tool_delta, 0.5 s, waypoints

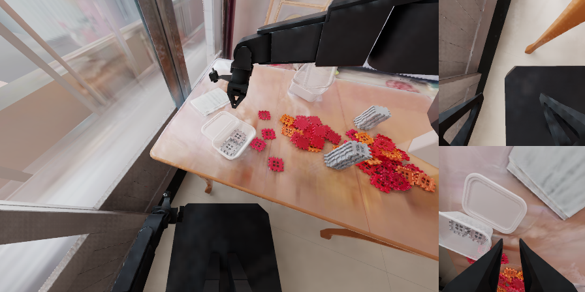R 63 337 392, -6 99 -13, 23 14 96, 29. L -241 716 33, 0 95 30, 100 0 -1, 99. Base. Camera 422, 0 86 50, 100 0 0

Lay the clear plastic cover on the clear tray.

R501529521502504543501 L500500500 B500500500
